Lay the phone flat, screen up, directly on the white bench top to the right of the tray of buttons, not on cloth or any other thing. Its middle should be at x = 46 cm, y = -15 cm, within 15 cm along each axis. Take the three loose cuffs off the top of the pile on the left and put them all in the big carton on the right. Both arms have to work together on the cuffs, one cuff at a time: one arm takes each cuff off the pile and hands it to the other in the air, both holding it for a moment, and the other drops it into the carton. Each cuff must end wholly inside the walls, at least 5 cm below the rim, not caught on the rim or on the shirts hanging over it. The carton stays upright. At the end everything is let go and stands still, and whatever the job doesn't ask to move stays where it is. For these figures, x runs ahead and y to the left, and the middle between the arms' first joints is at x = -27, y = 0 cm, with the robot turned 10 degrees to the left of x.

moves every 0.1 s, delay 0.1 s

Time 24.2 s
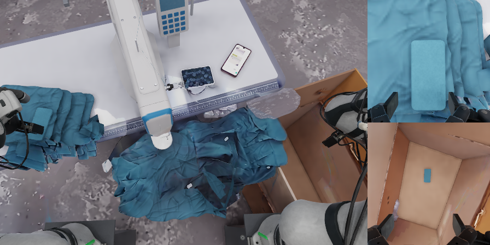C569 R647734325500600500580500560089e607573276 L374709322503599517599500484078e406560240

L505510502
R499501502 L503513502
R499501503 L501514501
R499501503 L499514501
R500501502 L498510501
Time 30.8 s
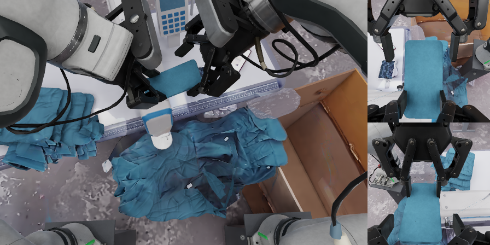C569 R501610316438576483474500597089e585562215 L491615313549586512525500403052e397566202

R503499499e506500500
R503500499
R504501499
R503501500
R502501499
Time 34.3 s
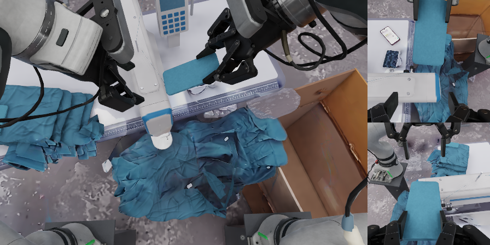C569 R515611321439578487481502598053e587562215 L476615314545588513531498405078e396568198

R577561507491507492490 L420558513493484504500
R574567504490508491490 L422560512494483504500
R572569504491509490490 L424560513494482505500
R571570506491511490490 L424559514495480505500
R571570507492512489490 L425559516496479505500
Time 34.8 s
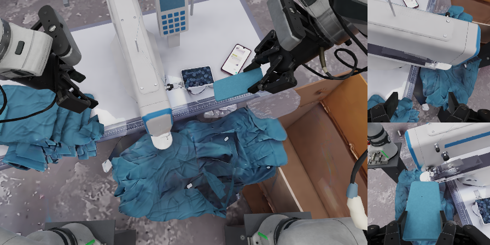C569 R542632326447583486496514599053e586562216 L446635319536593512552491415078e398570193

R571571507492513489490 L424559517496477505500
R571571506493514488490 L424559517496476505500
R570571505493515487490 L422558516496476505500
R570571503493517487490 L421558515496476505500
R570571502493518487490 L420556513496476505500
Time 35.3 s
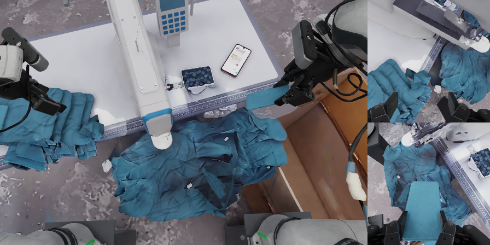C569 R568657329458590488517521596053e584560223 L417654323525596515574491433078e404567196

R571571500493518487490 L418556512497476505500
R572571499494518486490 L417554510497476505500
R572571498495518486490 L415553508497476505500
R572571496496518486490 L413551505497476505500
R572570495496518487490 L411549503498477505500
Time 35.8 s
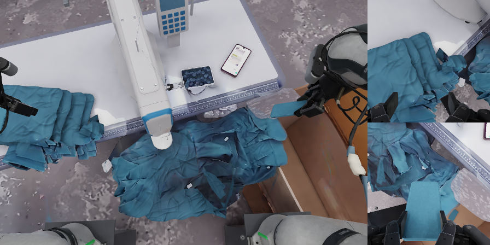C569 R594681331472596493543520588053e585559235 L387672326515597516591493459078e408562208

R573570493497518487490 L409546501498478505500
R574570492497518487490 L406543499498480505500
R575570489498518488490 L407543496498482505500
R575571488498517488490 L409543495499484505500
R573570485499516489490 L426547497500487504500
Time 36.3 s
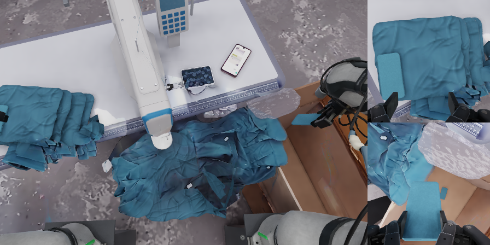C569 R620705331487599498566510575053e590561252 L355686323506598517599497485078e405560226

R571570484499514490490 L442551499500490504500
R560565484499512492490 L463545502499494503500
R550560487499510494490 L477538504499497503500
R534548492499507496490 L485525504
R522538495499504498490 L490514505
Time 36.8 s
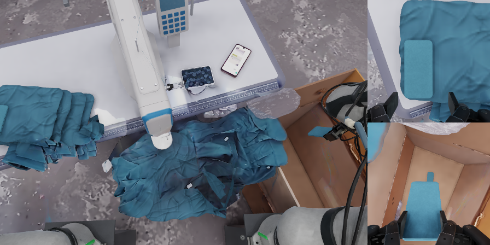C569 R642726327499600501578501562053e599568271 L340701322502599516600498497078e402562245

R512525498 L492507504
R506515499 L494503503
R504508499 L495502502
R503505498 L496503501
R503504497 L496503500
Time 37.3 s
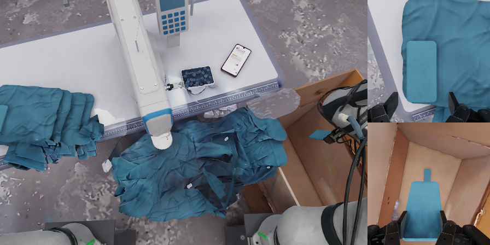C569 R646733327501600500580499560053e603573278 L338702323501599516600499497078e402563250

R503505496 L498503499
R502505496 L499503499
R502504497 L500502499
R501503499
hold
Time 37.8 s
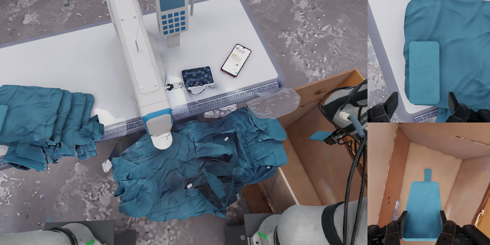C569 R647734325500600500580500560053e604573278 L337703323500599517600500496078e402563251

hold
hold
hold
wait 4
R499499500500500500537 L500504501
R499499500500500500537 L500510502500499500500
